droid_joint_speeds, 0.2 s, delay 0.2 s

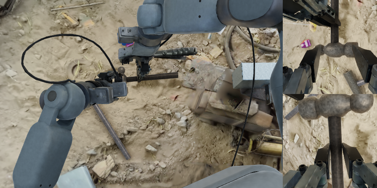R joints 31 77 -115 70 88 -27 -39, 443 -51 195, -25 26 -93, 91 -27 -32, 20. L joints 38 -54 12 -103 24 15 66, 433 12 259, 18 -54 -82, -89 27 -37, 46. Camera 153 61 1332, 20 -8 -98, -39 -92 0

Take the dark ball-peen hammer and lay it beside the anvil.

[0.00, 0.00, 0.00, 0.00, 0.00, 0.00, 0.00, 1.00, 0.00, -0.20, 0.12, 0.28, 0.12, -0.09, -0.16, 0.55]
